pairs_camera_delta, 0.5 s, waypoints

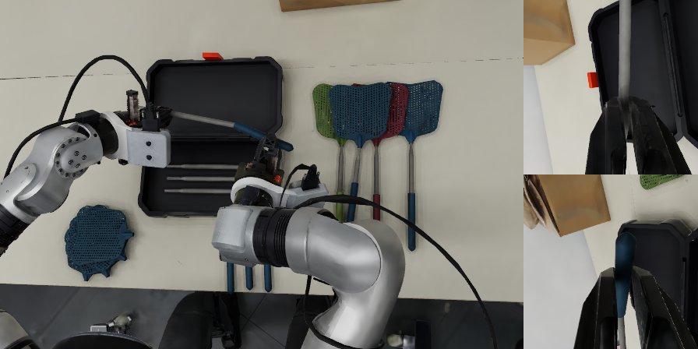R 13 -45 730, 21 -72 67, -7 67 74, 12. L -144 -89 762, 61 -32 72, -9 88 47, 7. Camera 864, -17 -22 -96

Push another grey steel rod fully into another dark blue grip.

R: position x=+0 y=+0 z=+0 rotation rx=-0.1 ry=-0.2 rz=+0.1 grip=-12 | L: position x=+9 y=-12 z=+3 rotation rx=+1.2 ry=+2.1 rz=+8.3 grip=-7
